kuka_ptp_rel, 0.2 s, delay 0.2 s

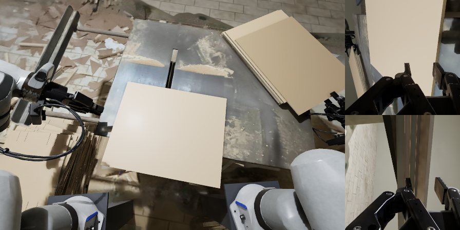R joints -82 51 7 -112 78 92 -71, 384 -694 41, 91 40 0, 0 0 100, 38. L joints -81 -54 108 -148 6 129 27, 348 233 85, -20 -82 -54, 12 53 -84, 36. Camera 76 2 676, 38 -5 -92, -6 -100 3

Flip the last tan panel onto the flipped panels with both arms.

R: PTP_REL {A1 0.16, A2 0.02, A3 -0.10, A4 0.16, A5 -0.10, A6 0.06, A7 -0.12}
R: GRIP(48.2)
L: GRIP(36.6)
